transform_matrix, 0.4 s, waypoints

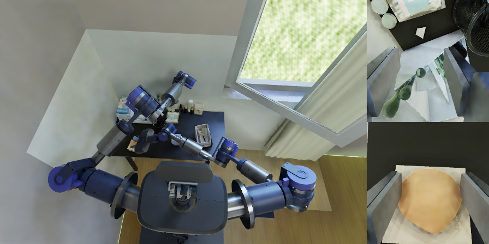R 361 358 53, 12 71 -69, 98 -18 0, 46. L 611 149 174, 5 27 -96, -92 38 6, 36. Camera -174 -6 1301, 50 3 -86, 7 -100 0
right matrix: 0.124 0.985 0.124 0.361 0.683 -0.175 0.709 0.358 0.720 -0.003 -0.694 0.053; gripper: 0.046
left matrix: -0.377 -0.925 0.047 0.611 -0.886 0.375 0.271 0.149 -0.269 0.061 -0.961 0.174; gripper: 0.036

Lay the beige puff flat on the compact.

right matrix: 0.127 0.984 0.125 0.363 0.681 -0.178 0.711 0.358 0.721 -0.006 -0.692 0.052; gripper: 0.039
left matrix: -0.391 -0.918 0.057 0.620 -0.873 0.390 0.293 0.180 -0.291 0.065 -0.954 0.077; gripper: 0.035
